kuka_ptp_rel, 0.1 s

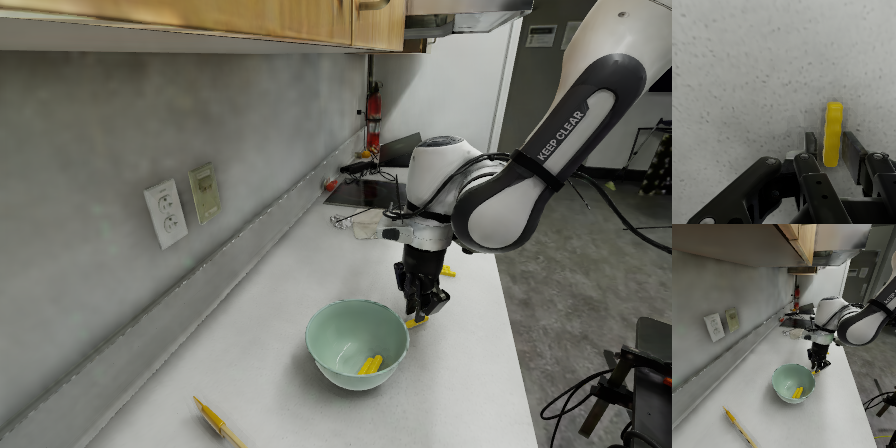R joints -15 29 19 -126 -19 153 -48, 550 52 24, 1 1 -100, -92 39 0, 21. Camera 344 542 484, 58 -68 -45, -77 -64 -1

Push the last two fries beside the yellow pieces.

PTP_REL {A1 -0.31, A2 -1.38, A3 1.83, A4 1.85, A5 1.60, A6 -4.59, A7 -3.08}
GRIP(21.5)
